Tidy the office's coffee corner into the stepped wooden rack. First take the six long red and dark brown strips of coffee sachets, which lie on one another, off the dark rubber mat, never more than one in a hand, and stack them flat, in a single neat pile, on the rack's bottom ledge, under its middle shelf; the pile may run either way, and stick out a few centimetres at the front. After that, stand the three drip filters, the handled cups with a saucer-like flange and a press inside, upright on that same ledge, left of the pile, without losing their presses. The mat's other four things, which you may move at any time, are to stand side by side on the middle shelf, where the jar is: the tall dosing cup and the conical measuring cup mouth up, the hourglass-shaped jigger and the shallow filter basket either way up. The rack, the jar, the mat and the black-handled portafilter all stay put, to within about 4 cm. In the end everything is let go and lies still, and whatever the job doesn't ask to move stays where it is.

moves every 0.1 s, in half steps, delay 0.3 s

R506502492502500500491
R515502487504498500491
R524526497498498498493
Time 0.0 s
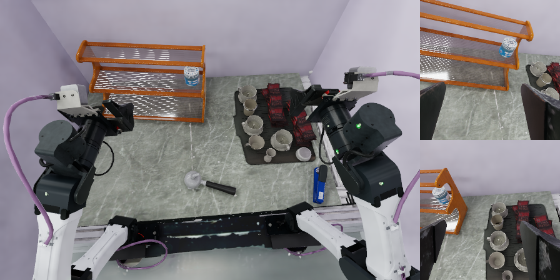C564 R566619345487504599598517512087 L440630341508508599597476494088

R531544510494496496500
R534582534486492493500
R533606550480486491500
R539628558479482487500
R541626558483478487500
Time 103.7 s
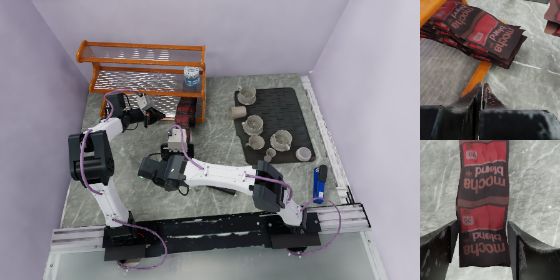C564 R477703337503555583600500497057 L455714389589523538539502408003

L504498500
L502496498
L502498498
L502498496
L502500494
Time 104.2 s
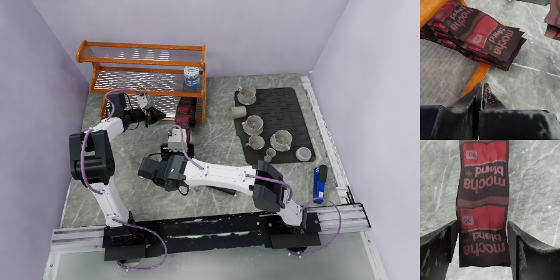C564 R477703337503555583600500497057 L456714389590523538539501408003

L502500494
L502500496
hold
hold
hold
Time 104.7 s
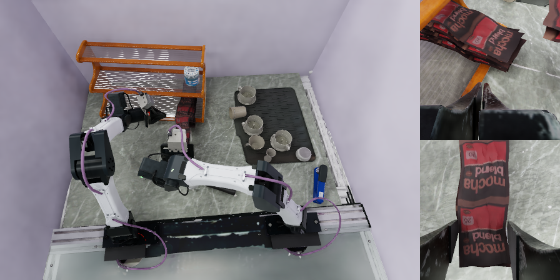C564 R477703337503555583600499497057 L456714389590522537538500408003

hold
L502498500
L506498500
L512498499
L518500499
L524500501
L528502502
L530504502
L528508502502496504500
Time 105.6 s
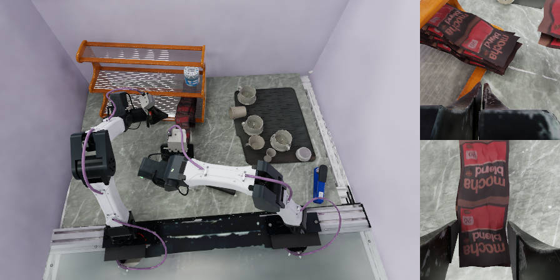C564 R476703337503555583600499497057 L459713388591522535536499407003

L524508503504494504500
L522508507504492506500
L518510507502490506500
L516506507502490506500
L512506507502490504500
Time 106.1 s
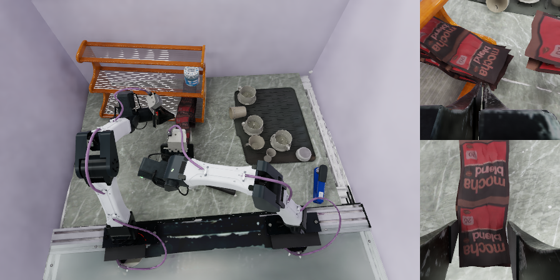C564 R477703337503555583600499497057 L467714387592520532533499406003

L508506506502490504500
L502504508504490504500
L497504510504490506500
L493504510504490506500
L492506508504490506500
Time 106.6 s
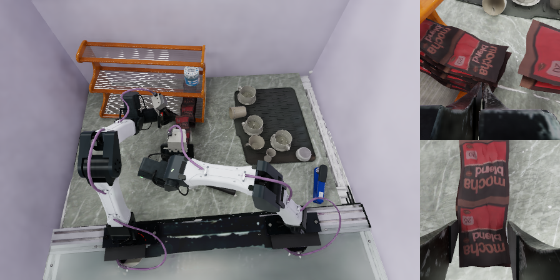C564 R477703337503555583600499497057 L471714387592521532533498406003

L492504508504490504500
L492504508504490504500
L494502506502492504500
L496494508504494504500
L496492506504496502500
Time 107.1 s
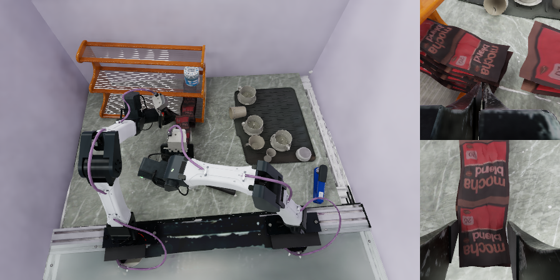C564 R476703337503555583600499497057 L471715387592522534535498406003

L496492504
L498492502
L498492498
L500494498
L500494498
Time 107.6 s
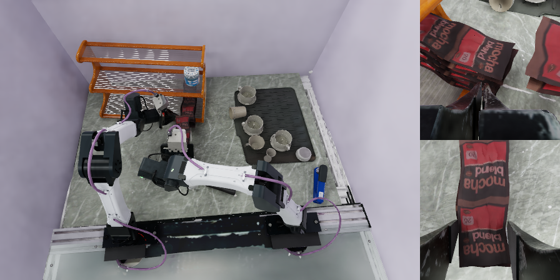C564 R476703337503555583600499497057 L470716388590523537538500407003

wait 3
L492482498502502500500
L486466499506502498500
L468460498508500500500
L452458497508500500500
L428462492504496500540
